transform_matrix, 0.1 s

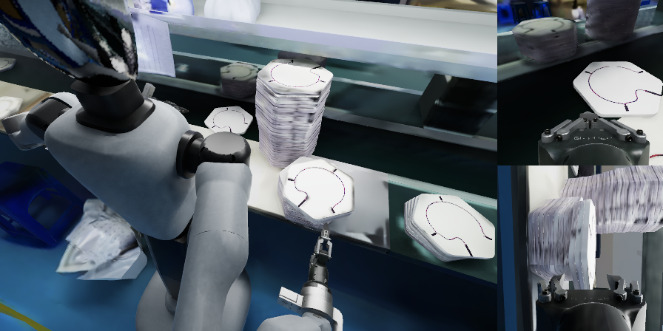R 90 -476 154, 98 3 -17, 17 -1 98, 69. L 567 269 96, 70 -44 -56, -53 -85 0, 0. Camera -290 -377 833, 62 23 -75, 34 -94 0
right matrix: -0.027 0.173 0.985 0.090 1.000 -0.007 0.029 -0.476 0.012 0.985 -0.173 0.154; gripper: 0.069
left matrix: 0.472 -0.532 0.704 0.567 -0.294 -0.847 -0.443 0.269 0.831 0.002 -0.556 0.096; gripper: 0.000

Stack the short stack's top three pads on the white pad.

right matrix: 0.139 0.251 0.958 0.078 0.990 -0.046 -0.132 -0.448 0.011 0.967 -0.255 0.174; gripper: 0.070
left matrix: 0.472 -0.532 0.703 0.566 -0.294 -0.847 -0.443 0.269 0.831 0.002 -0.556 0.096
